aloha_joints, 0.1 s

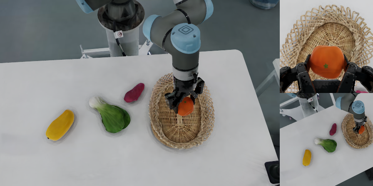R joints 150 -107 -111 -35 88 9, 428 451 106, 17 21 -96, 78 -63 0, 68. Camera 805 434 864, -43 -17 -89, -38 92 0
[2.615, -1.873, -1.932, -0.617, 1.536, 0.152, 0.78]

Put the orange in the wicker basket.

[2.615, -1.907, -1.954, -0.564, 1.537, 0.152, 0.32]
